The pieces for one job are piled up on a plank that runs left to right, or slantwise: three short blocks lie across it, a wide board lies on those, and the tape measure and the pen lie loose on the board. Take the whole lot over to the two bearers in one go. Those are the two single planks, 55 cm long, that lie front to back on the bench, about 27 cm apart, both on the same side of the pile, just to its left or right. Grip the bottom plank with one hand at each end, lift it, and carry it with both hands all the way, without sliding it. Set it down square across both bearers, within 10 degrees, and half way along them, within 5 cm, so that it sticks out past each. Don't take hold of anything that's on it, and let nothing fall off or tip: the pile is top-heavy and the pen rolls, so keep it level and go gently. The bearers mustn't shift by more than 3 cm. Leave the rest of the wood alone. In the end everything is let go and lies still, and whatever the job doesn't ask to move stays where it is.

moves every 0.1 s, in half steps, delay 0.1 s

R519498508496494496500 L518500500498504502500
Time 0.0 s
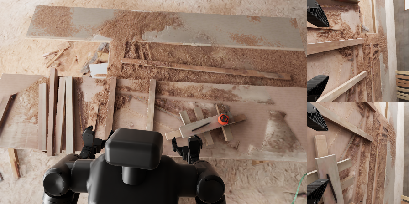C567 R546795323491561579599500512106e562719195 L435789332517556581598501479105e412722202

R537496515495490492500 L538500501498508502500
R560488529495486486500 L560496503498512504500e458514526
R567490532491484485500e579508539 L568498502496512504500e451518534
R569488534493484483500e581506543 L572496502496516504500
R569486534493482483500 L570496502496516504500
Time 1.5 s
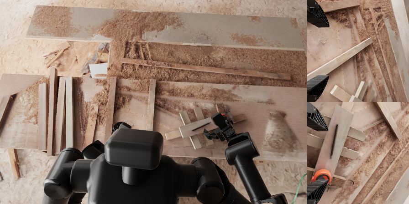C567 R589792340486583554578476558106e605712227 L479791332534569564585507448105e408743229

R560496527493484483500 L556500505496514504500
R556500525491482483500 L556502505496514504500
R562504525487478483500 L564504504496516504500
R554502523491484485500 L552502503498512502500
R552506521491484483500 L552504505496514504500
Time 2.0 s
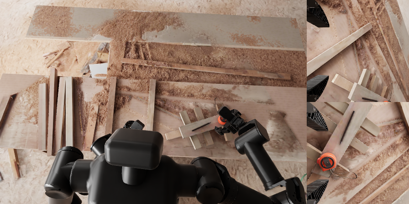C567 R603792345490589545565471570106e613704239 L492792332538573557578508438105e415750241

R558512521488478481500 L560512501493516507500
R548504520491484485500 L548502506498512504500
R549508518491484485500 L548506502496514504500e519510554
R556516521486478481500 L556516501494518505500
R566516524486476479500 L564516508495520508500
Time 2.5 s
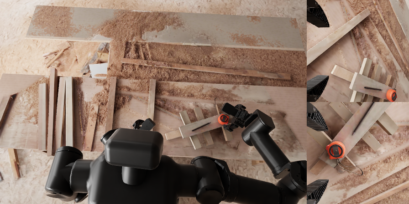C567 R615796351496594535546471584106e618696252 L505795332542578547568507427105e422753255

R555506517491484483500 L540510503498512504500
R546512520491484485500 L540510501496512504500
R546520526488476481500 L548522498494518505500
R550528530488476479500 L558524503493520507500
R548528530488476481500 L550530504493520507500
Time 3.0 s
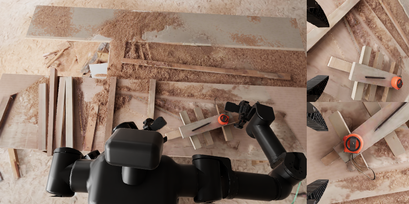C567 R630801355508597524522475594106e616702262 L517800332543582536557506418105e429754269

R546532526488476481500 L550532502493520507500e520488572
R544536524488476479500 L542538504493520507500e516484574
R540540522486474479500 L540538507495520508500
R532544519486476481500 L534544505493520509500
R529542517486478481500 L530542501493520507500
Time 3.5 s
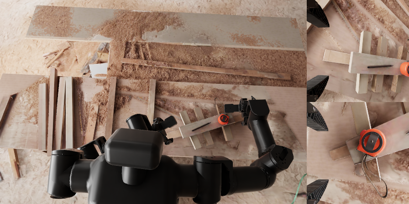C567 R640809359521596516498485599106e610712272 L527809332544587524542503409105e433751284

R515530509491486487500 L518528506497512506500
R509524509495488492500 L510524503498510504500
R511524507493488489500 L512524499496510504500e503484538
R508526505493488491500 L508526501498508504500e503482538
R503520506495490494500 L503522508500508504500
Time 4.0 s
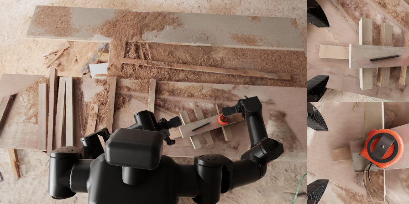C567 R644817361530595511483494598106e605717281 L532816331543589515532501405105e436747293

R508516503497494494500 L500520504500506504500
R502514504499494494500 L500516502500504504500
R502514502496494496500 L504512498498506502500
R500514502496494496500 L504512500e500488522
R502512504496494496500 L502514504500504502500
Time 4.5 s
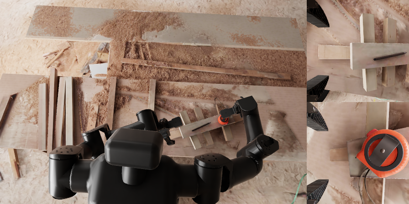C567 R646821361535593510477498597106e602718284 L533821331542590512527500404105e437745298

R500510502498494496500 L497512506
R500504502 L500504502
hold
hold
hold
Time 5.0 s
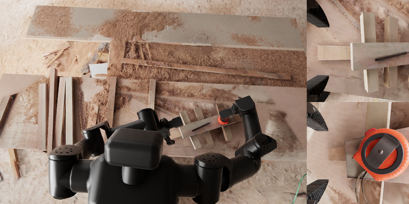C567 R645823362536593510474500597106e600719286 L532823332541591511526500403105e437744300

R500514498500500500490 L502512498500500500489
R498528498500500500490 L502526496500500500489
R494546497498500500468 L499546492500500500468
R494556501500498502473 L499558490500500500473
R496544502500500502473 L497550490498500502474
R500526500498502500486 L499534492498500502486
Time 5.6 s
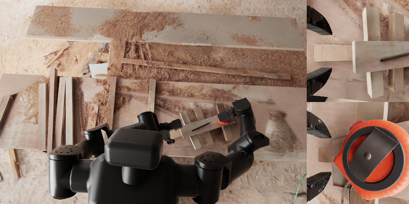C567 R645833361536593510474500596072e594722292 L533832331541591511526500404071e438744299

R500514504500500500487 L500520496500500500487
R498510504500500500492 L498514496500500500492
R500504502500500500460 L498508496498500500460e499496508
R496500504500500500460e500500498 L498504496498500500460e499494510
R498498502500500500460 L496502504502500502460
